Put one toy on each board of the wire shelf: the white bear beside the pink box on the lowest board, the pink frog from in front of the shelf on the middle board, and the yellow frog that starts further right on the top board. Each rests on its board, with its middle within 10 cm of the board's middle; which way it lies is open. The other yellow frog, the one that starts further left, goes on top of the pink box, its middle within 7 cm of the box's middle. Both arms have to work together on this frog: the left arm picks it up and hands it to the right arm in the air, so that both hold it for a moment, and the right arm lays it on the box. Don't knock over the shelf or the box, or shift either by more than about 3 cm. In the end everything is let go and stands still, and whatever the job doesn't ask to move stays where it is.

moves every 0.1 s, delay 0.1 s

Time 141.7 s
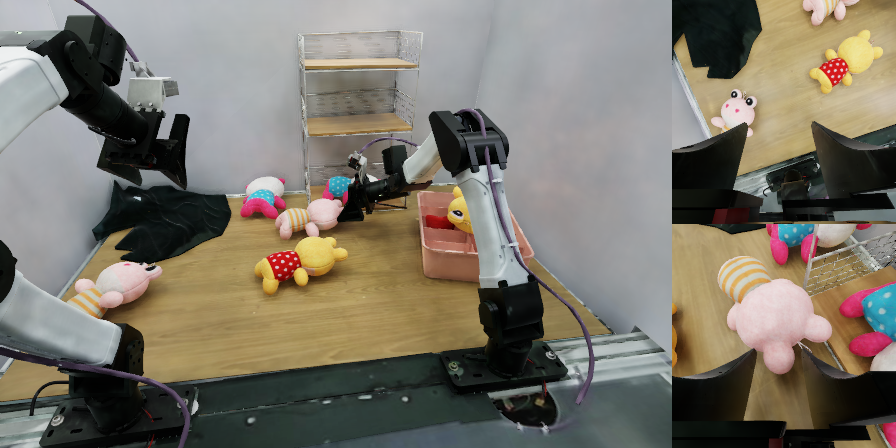C529 R501619476410537524526500597057 L424560398512571569598501482082

hold
R500500500500500500460
R500500500501500500460
R500500500501500500460
R500500500501500500467
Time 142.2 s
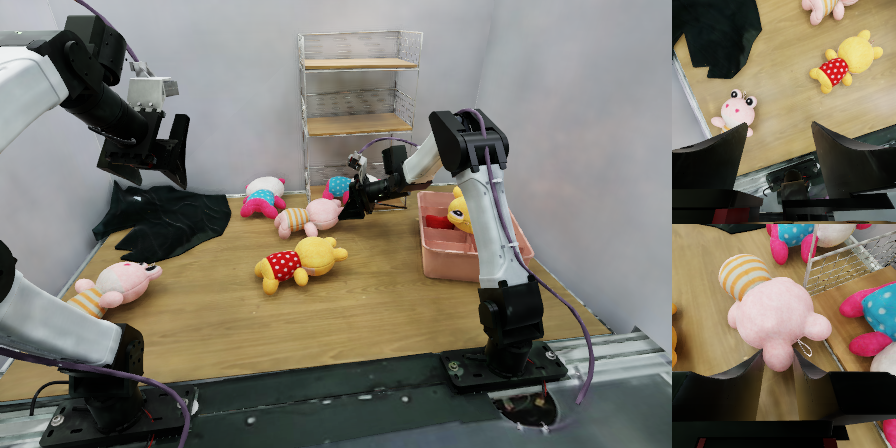C529 R501619476410537524526500597033 L424560398512571569598501482082

R500500500501500500468
R500500500501500500468
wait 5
R500495498
R501491496
R504477492
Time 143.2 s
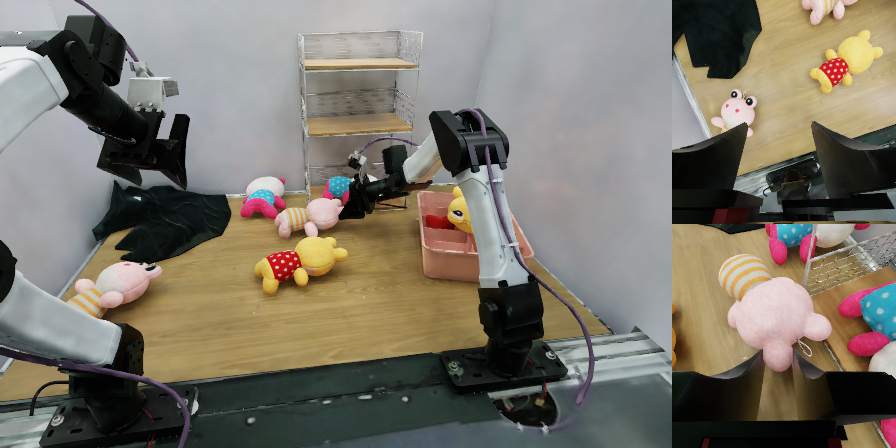C529 R501618476411537525527499596032 L424560398512571569598501482082

R506465489
R508456485
R510452483
R510464483496499499490
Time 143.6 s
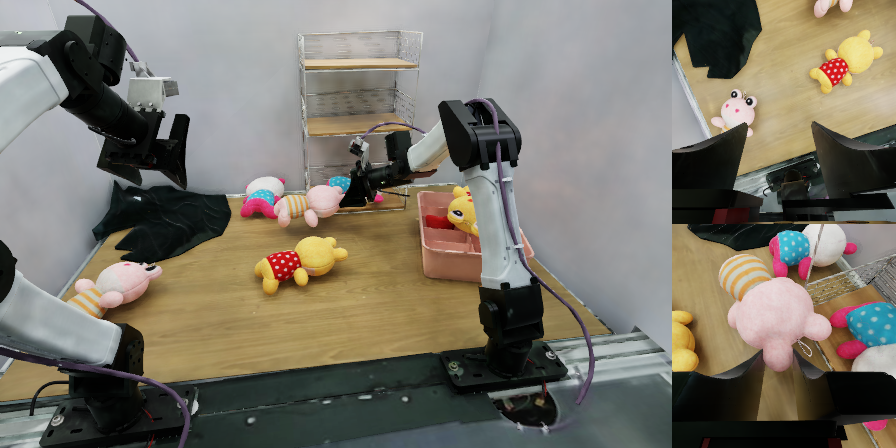C529 R501603474410535527527495596032 L424560398512571569598501482082

R508478484494499499490
R506496489493499499490
R504506493493499499490
R504508496494499499490
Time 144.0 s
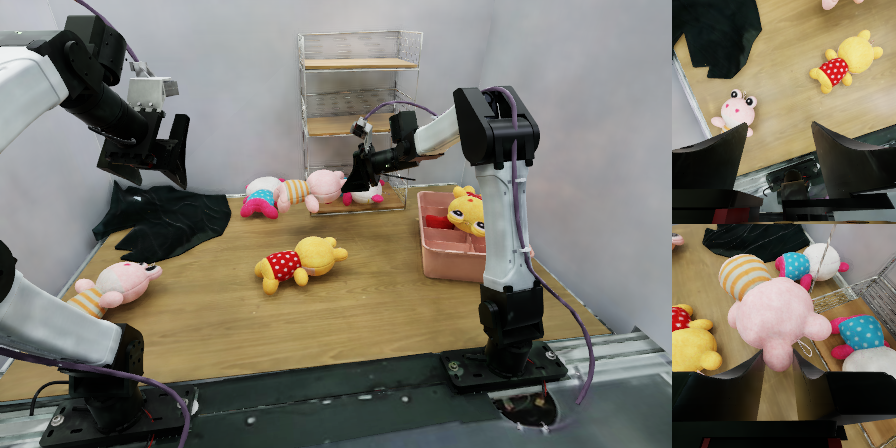C529 R502596470410536526527496596032 L424560398512571569598501482082

R503506498496499500490
R503505499497499500490
R503504500
R503504500
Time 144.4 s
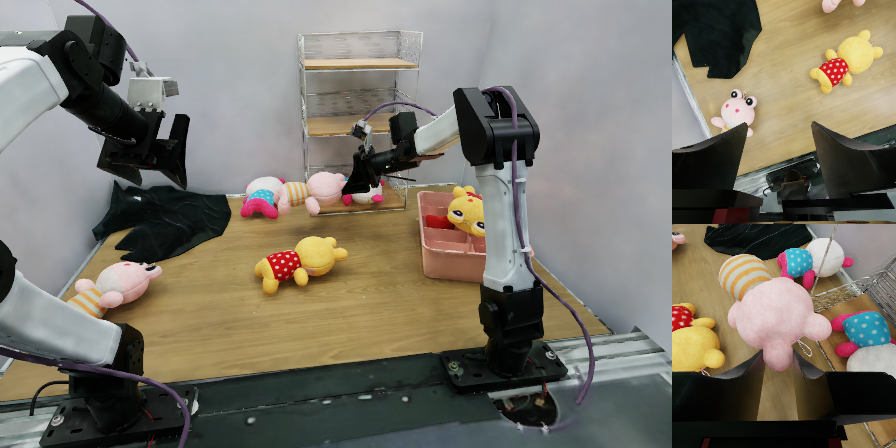C529 R503596470410537525526498596032 L424560398512571569598501482082

R503504500
R503504500
R502503500
R502503501
R501502501
R501501502
